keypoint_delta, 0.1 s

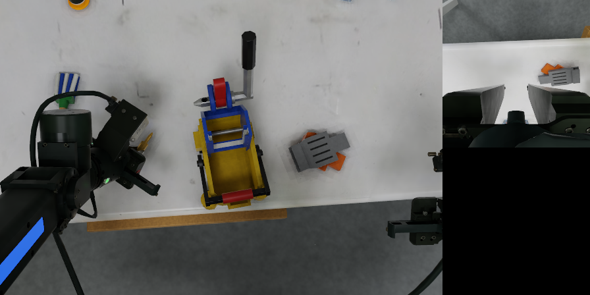R 289 606 63, -1 91 42, -100 0 -2, 32. L -143 716 164, 33 86 39, -83 6 55, 12. Camera 759, 0 97 24, 100 0 0

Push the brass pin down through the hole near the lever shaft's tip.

R500500500505500500496500500 L503491516521501481504496499
